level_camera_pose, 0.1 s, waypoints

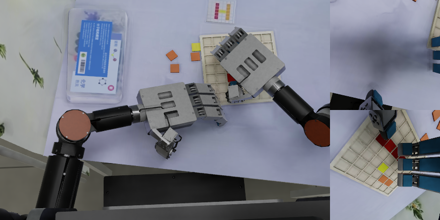R 186 863 354, 26 95 17, 14 14 -98, 17, tips -101 -69 134, -90 -97 126, -65 -113 122, -39 -128 118. L 34 874 187, -14 98 -12, 66 19 73, 141, tips -105 37 147, -155 202 129, -125 219 128, -93 232 128. Camera 907, 0 96 28, 100 0 0
R547716339526595517514514402017t500500500i500500500m500500500r500500500 L508718297486598488566519573141t500500500i500500500m500500500r500500500

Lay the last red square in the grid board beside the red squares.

R546715338525595517513514402020t499499499i500501499m500501500r500501499 L508718297485598487566520573142t500501500r499502499
